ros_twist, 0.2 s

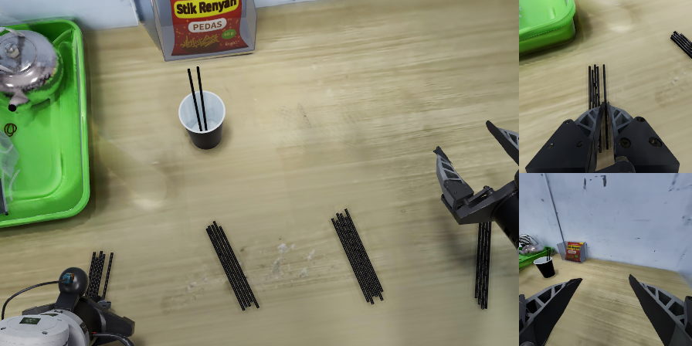R 465 -298 190, 92 27 -28, 28 -96 1, 82. L 349 237 18, 41 -10 -91, -24 -97 0, 10. Camera 163 22 980, 35 -5 -94, -13 -99 0

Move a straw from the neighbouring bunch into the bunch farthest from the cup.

right_twist: {linear: {x: 0.000, y: 0.000, z: 0.000}, angular: {x: 0.00, y: 0.00, z: 0.00}}
right_gripper: {position: 0.082}
left_twist: {linear: {x: 0.084, y: -0.003, z: 0.174}, angular: {x: -0.10, y: -0.40, z: -0.04}}
left_gripper: {position: 0.010}
